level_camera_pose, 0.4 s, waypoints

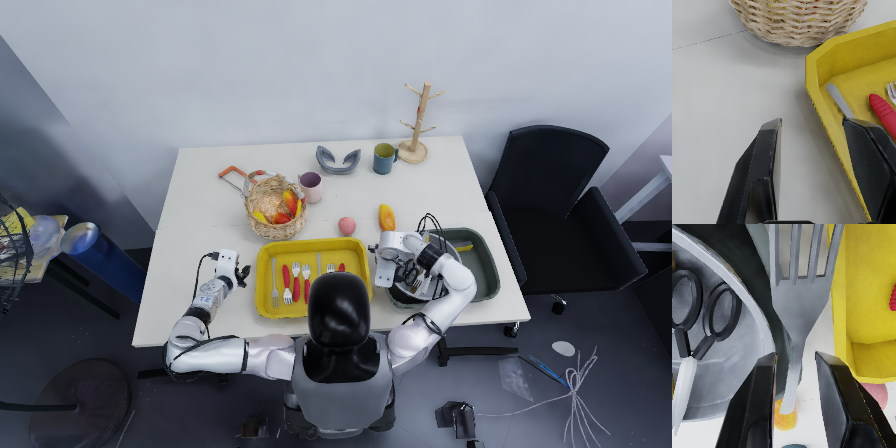R 138 945 492, 0 98 19, -98 -3 17, 19. L -272 950 487, 21 57 79, 97 -1 -25, 32. Camera 1071, 0 83 55, 100 0 0
R535736373500598519402497517019 L432738372521557579597499475032

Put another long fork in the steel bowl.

R569736370511599511408506540000 L432738372522557579597498475032
